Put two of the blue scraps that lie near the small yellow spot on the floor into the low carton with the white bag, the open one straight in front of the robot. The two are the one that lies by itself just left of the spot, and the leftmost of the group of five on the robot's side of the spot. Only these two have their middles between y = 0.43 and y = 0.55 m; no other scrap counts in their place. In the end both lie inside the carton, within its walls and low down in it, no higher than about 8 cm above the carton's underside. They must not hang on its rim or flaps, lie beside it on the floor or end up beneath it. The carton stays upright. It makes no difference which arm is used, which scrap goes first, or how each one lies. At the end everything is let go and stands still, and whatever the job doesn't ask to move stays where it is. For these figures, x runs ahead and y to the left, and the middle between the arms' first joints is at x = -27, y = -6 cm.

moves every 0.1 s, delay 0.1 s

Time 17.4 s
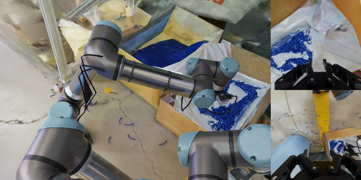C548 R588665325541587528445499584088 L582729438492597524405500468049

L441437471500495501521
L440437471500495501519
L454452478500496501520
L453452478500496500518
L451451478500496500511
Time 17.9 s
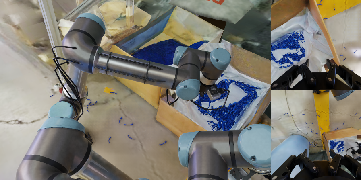C548 R588665325541587528445499584088 L565711430490597524407499464072

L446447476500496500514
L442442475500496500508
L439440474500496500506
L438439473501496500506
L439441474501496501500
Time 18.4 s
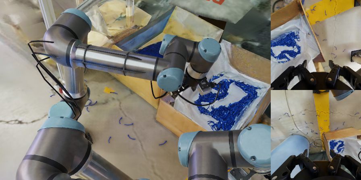C548 R588665325541587528445499584088 L550696423489597524408499460087

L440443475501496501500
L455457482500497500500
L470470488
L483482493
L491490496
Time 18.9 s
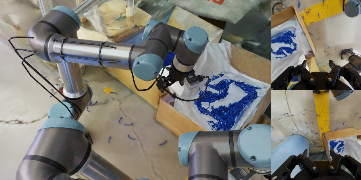C548 R588665325541587528445499584088 L535681417488596524410499457088

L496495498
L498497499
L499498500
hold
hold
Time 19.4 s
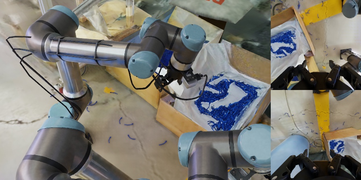C548 R588665325541587528445499584088 L533679416488596524410499456088

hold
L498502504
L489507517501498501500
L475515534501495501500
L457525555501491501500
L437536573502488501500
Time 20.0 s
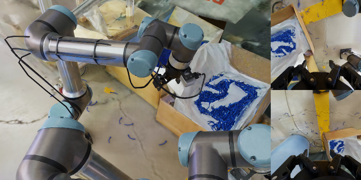C548 R588665325541587528445499584088 L530680419487596523411499455088

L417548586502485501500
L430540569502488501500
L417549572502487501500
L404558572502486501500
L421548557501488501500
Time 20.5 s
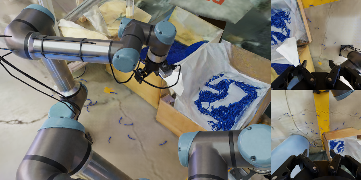C548 R588665325541587528445499584088 L510692441483596523418499443088

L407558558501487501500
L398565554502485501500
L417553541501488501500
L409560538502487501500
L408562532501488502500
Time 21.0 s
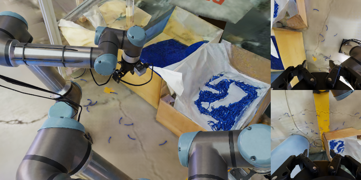C548 R588665325541587528445499584088 L482709458479595522426499432088

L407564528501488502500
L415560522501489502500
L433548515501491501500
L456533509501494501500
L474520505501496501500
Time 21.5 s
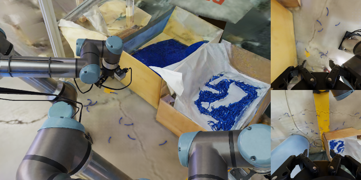C548 R588665325541587528445499584088 L455727466475595520435499424088

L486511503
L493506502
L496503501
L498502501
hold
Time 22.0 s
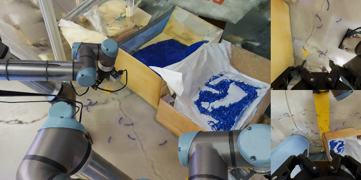C548 R588665325541587528445499584088 L452729467474595520437499423088

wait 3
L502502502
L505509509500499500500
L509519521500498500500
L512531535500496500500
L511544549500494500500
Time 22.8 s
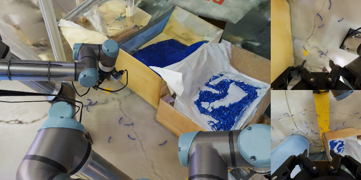C548 R588665325541587528445499584088 L453732470474595520438499422088

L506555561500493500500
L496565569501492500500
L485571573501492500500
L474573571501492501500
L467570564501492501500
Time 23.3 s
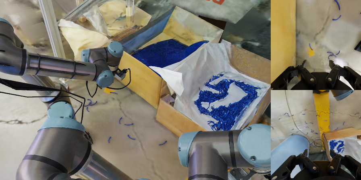C548 R588665325541587528445499584088 L454748487473594518444500417088

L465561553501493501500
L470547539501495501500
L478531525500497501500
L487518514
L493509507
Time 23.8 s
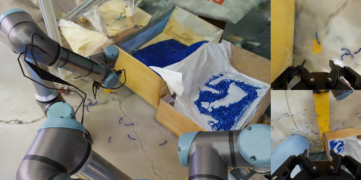C548 R588665325541587528445499584088 L445765502470594517449500414088

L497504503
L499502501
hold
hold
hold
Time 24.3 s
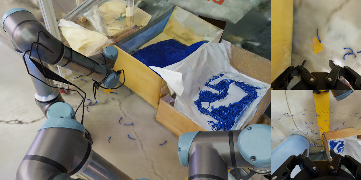C548 R588665325541587528445499584088 L444766503470594517449500414088

hold
L503498498501508500500
L506497496501516500500
L508497494501523500500
L510496493501528500500
L510497492501530500500
L510497492501532500500
